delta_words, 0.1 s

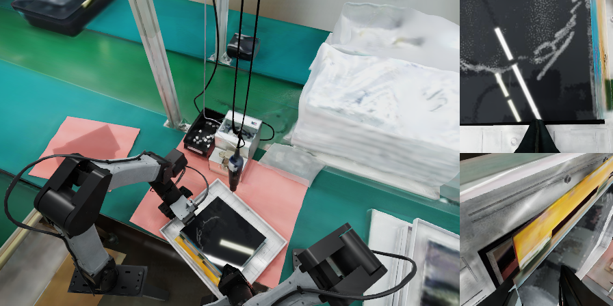R 0 821 108, -28 68 68, -51 -70 50, 27. L -131 837 270, 43 82 -39, -70 3 -71, 0. Camera 858, 0 85 52, 100 0 0

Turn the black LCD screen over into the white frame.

R down 3 near 4 tipnear 2 open 1 L left 4 down 15 near 7 tipnear 2 tipleft 2
